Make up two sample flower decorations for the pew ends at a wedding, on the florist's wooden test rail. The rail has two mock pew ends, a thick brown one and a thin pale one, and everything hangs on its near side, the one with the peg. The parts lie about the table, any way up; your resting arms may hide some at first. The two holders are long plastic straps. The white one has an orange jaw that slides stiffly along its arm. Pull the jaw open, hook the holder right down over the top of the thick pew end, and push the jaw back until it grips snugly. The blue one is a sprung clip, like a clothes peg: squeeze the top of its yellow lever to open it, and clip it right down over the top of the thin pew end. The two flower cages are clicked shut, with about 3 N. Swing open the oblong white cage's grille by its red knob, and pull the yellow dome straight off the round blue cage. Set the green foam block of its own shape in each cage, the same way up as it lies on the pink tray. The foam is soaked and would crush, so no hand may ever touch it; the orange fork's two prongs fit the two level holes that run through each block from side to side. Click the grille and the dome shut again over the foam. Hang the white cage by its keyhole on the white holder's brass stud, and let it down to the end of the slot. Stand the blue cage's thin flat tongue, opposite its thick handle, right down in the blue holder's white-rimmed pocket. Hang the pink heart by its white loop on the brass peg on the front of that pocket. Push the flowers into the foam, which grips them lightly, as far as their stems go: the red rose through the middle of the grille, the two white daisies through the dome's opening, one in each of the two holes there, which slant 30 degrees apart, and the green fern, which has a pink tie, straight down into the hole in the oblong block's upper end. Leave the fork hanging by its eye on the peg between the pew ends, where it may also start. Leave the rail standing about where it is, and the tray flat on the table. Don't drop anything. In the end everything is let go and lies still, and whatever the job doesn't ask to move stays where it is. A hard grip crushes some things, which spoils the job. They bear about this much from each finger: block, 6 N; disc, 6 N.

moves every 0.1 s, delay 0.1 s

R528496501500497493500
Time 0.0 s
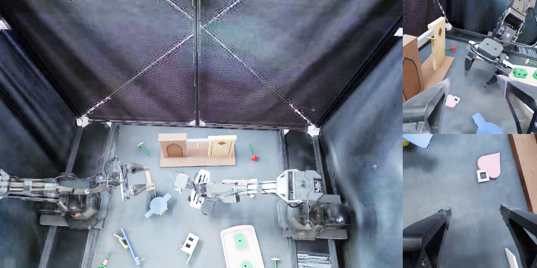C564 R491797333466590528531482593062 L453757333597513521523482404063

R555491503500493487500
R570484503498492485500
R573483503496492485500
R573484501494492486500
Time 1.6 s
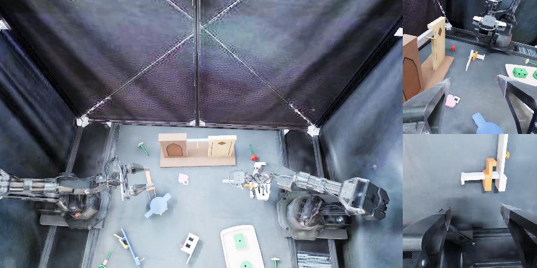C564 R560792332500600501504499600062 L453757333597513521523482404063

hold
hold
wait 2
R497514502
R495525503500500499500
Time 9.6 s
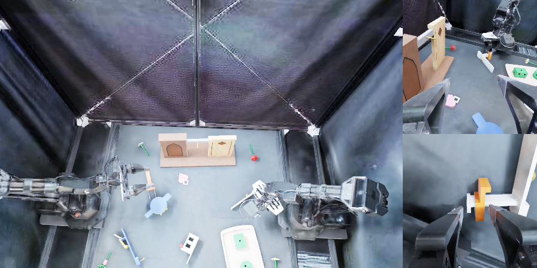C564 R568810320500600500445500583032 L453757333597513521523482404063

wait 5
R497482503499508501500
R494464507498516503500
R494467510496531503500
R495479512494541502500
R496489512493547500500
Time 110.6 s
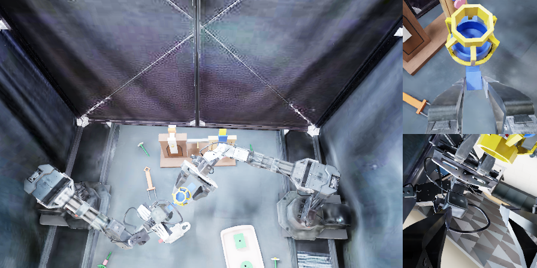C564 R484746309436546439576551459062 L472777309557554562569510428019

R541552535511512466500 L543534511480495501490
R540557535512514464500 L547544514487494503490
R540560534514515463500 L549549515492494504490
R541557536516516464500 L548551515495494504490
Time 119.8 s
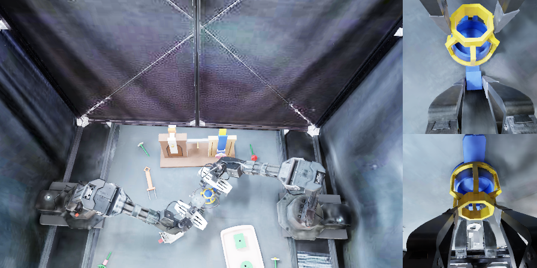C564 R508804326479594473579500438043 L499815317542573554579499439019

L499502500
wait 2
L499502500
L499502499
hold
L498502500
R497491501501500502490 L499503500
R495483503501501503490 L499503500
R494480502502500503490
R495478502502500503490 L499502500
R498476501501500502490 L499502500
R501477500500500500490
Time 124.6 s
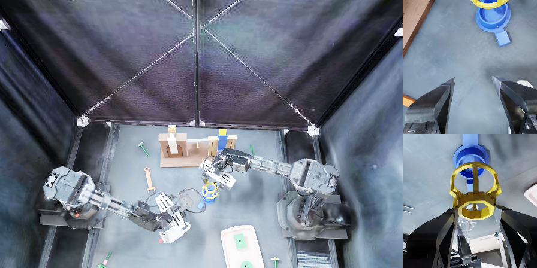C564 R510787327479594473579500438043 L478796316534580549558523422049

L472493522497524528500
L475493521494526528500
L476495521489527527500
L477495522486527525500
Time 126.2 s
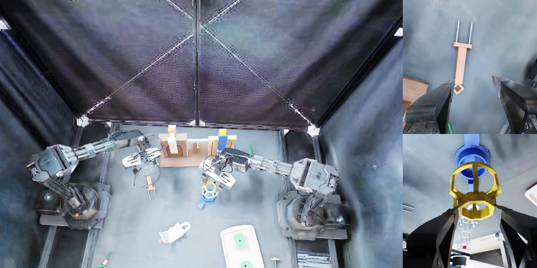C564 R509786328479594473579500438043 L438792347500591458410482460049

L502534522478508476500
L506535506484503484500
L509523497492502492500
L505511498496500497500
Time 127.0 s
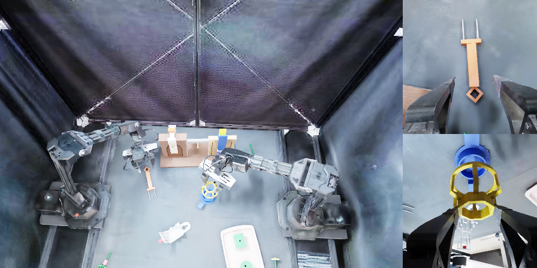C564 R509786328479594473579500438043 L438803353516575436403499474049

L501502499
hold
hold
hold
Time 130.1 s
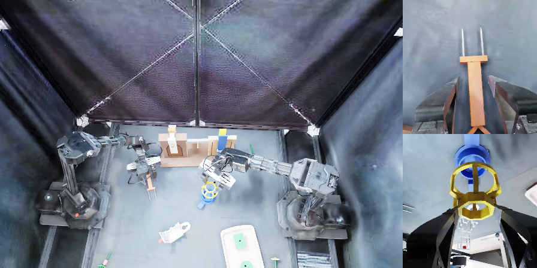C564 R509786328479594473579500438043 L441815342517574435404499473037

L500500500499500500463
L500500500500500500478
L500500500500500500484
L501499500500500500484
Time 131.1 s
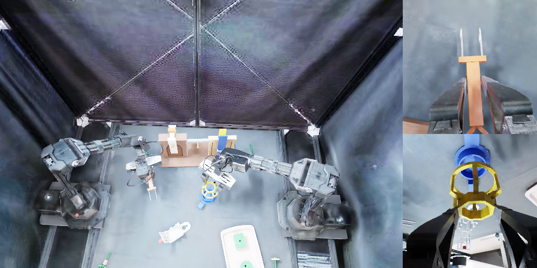C564 R509787328479594473579500438043 L445801337515580442403501476017

L547463459524501501490
L551477456523493502490
L554486454521486501490
L556490453517480496490
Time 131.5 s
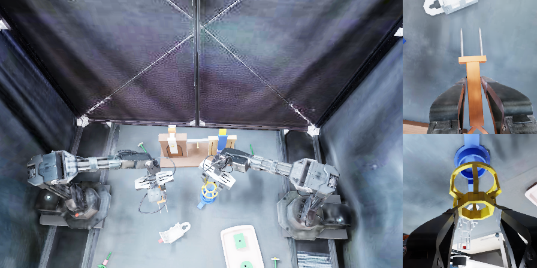C564 R509787328479594473579500438043 L459791320511593466404502473017

L557492453514476492490
L558492453509473487490
L559491450506472484490
L560489450500471481490
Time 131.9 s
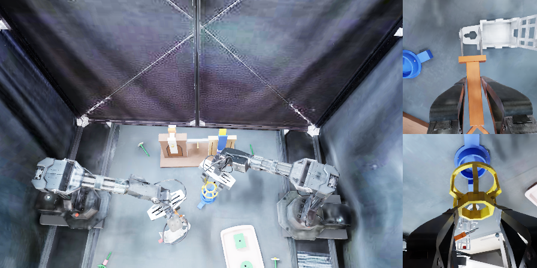C564 R509787328479594473579500438043 L473791304522596485415511448017

L560488449495471479490
L560488449489471478490
L560487448485472477490
L559494449482476479490
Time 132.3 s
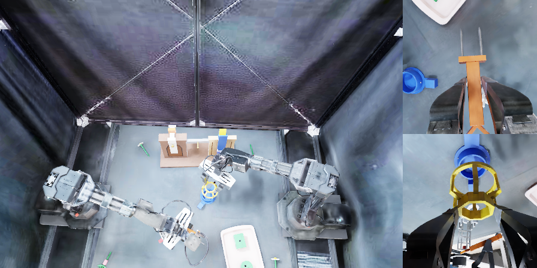C564 R509787328479594473579500438043 L492791284547588494451520415017

L557500448481480481490
L553514452483485486490
L551524453485489489490
L543529467490494493490
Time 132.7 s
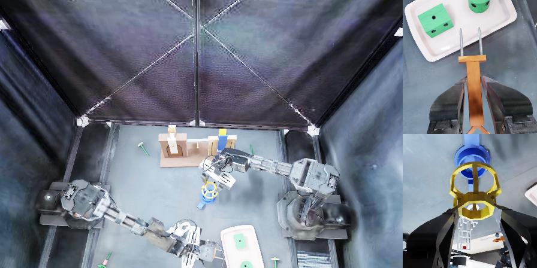C564 R509787328479594473579500438043 L508799266561579491479505402017

L536527478494497495490
L525510490497498496490
L517494495498499495490
L513484497498500495490
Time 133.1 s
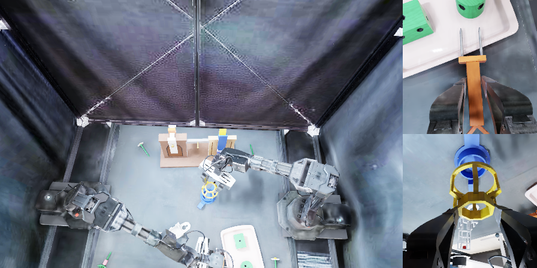C564 R509787328479594473579500438043 L515811260562578490484500401017

L512482497498501495490
L511483496498501495490
L511482498498500495490
L508486498499500496490
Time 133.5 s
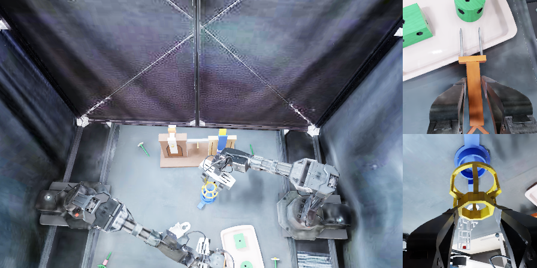C564 R509787328479594473579500438043 L517811259563577489484499401017

L505489499
L503491499
L502493500
L502493500
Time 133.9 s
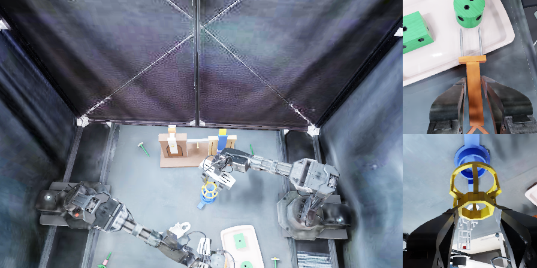C564 R509787328479594473579500438043 L518809259565575489484499401017

L501494499
L501495499
L500498500
hold
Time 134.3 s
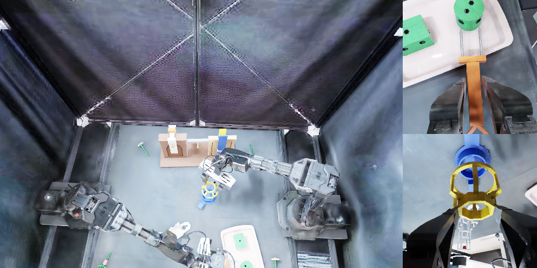C564 R509787328479594473579500438043 L518808258565575489484499401017

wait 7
L502504500
L503506501
L505509501
L505511502
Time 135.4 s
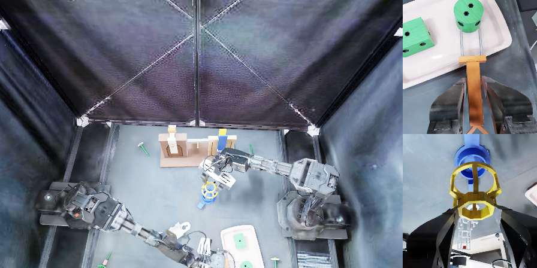C564 R509787328479594473579500438043 L519807258566574488484499401017

L507513502
L508514502
L507513503
L504512504
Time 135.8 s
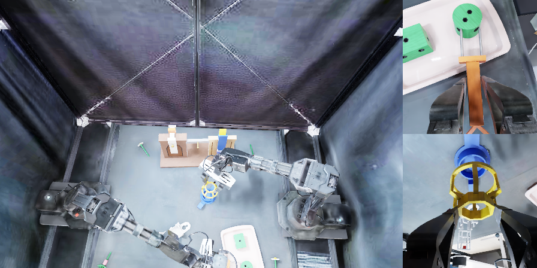C564 R509787328479594473579500438043 L521807257567573487484498401017

L501512504
L500512503
L500513504
L500512504
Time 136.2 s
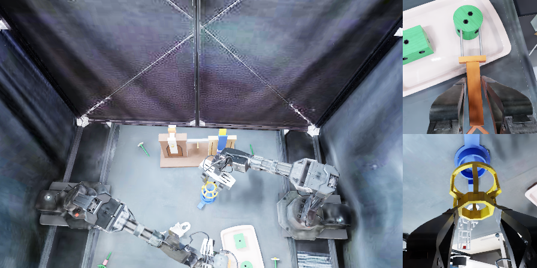C564 R509787328479594473579500438043 L521807257567573488484498401017

L501508503
L500506502
L500503500
hold
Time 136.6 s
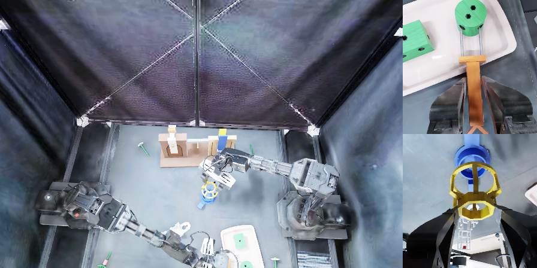C564 R509787328479594473579500438043 L522810258566574488484499401017

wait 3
L500500499
L501501499
L503500499
L504500498
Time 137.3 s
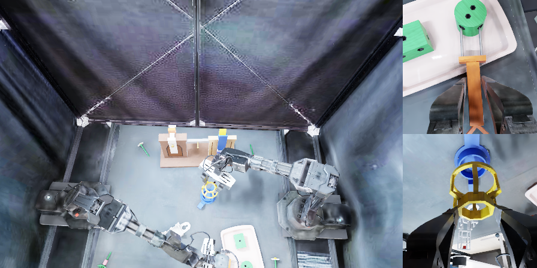C564 R509787328479594473579500438043 L522810258566575488484499401017

L504501499
L504500499
L504501500
L505500500
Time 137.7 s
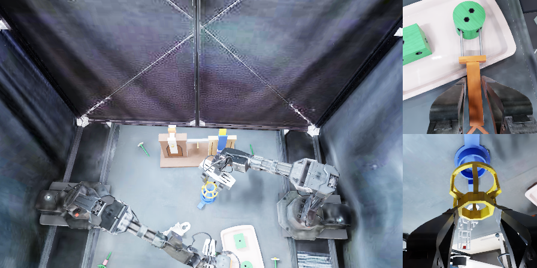C564 R509787328479594473579500438043 L523810257566575488484499401017

L508499501
L510500501
L510500501
L510500501
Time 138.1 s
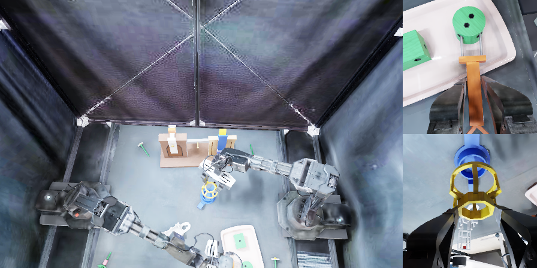C564 R509787328479594473579500438043 L526810257566575488483499401017

L507500501
L508499500
L508501500
L508500501
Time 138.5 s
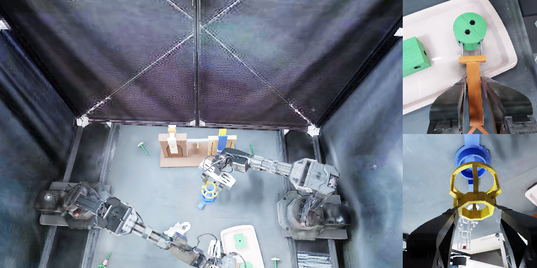C564 R509787328479594473579500438043 L528810256566575488484499401017

L505500501
L502500501
L501500502
hold
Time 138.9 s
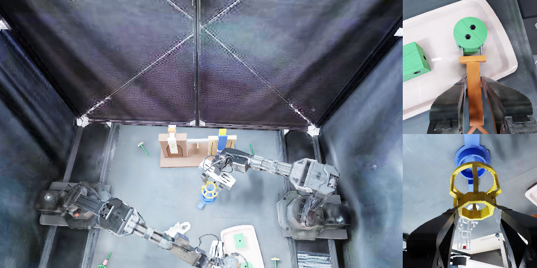C564 R509787328479594473579500438043 L530810256566575488484499401017

L501501502
L501500502
L500500502
L500500502
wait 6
R506485516504505501490 L501486500500500498490
R512470531508510503490 L502473499
R516458543511514505490 L501460499
R518456545512515505490 L502450499499500497490
R517455543512514505490 L499445504498493496490
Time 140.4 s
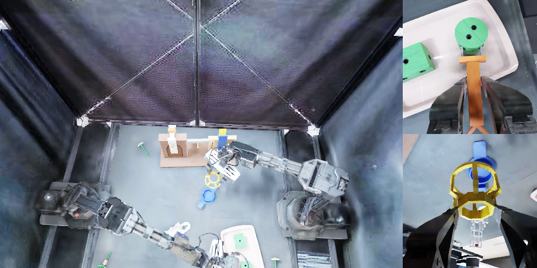C564 R514778338474595485570508429043 L529807257565576490484500401017

R515453543512514505490 L496446510498485496490
R509468528508509504490 L492454520499478497490
R503482514504504502490 L489461525500475498490
R499493504 L487470531501475498490
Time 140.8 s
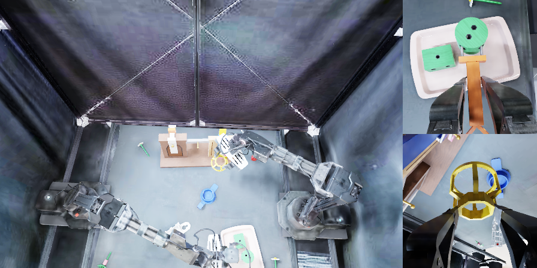C564 R519766350469595500559519421043 L528795265566575503507498400017

R498496501 L485480536501475499490
R499497502 L484484539501475499490
R499496501 L484487540501474499490
R499497502 L486486542501474499490
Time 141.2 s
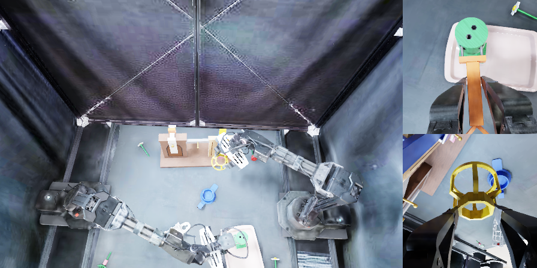C564 R519765350469595500559519421043 L524791275563575521534498406017

R499499500 L487487543501473499490
L486490542502473499490
L487492541502473499490
L487497540502473500490
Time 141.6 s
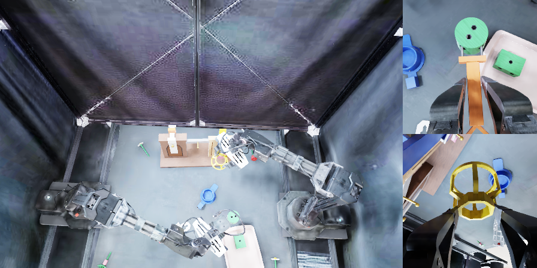C564 R519765350468595501558520421043 L519789292550575544567499426017

L487502540502473500490
L487514537502473501490
L488522534502472500490
L493517521503482501490
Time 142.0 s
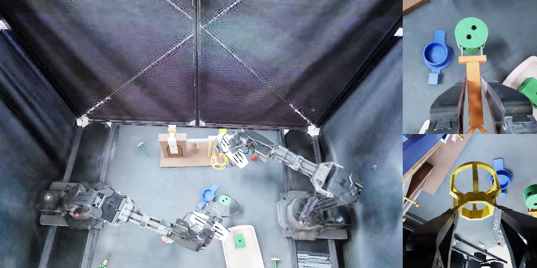C564 R519764350468595501558520421043 L515791305533575558588499452017

L496507509502493501490
L499500501
hold
hold
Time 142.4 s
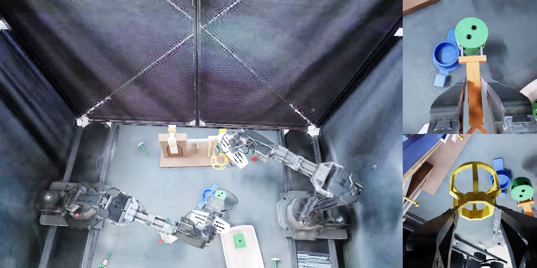C564 R519764350468595501558520421043 L514794309525574562593500462017

L488500502
L476499506501500498490
L469501508
L472500507
L478501504
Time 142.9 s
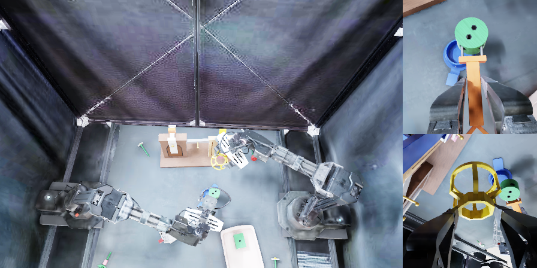C564 R519764350468595501558520421043 L506796312525574563593499463017

L484505503
L489507501
L493504500
L496504499
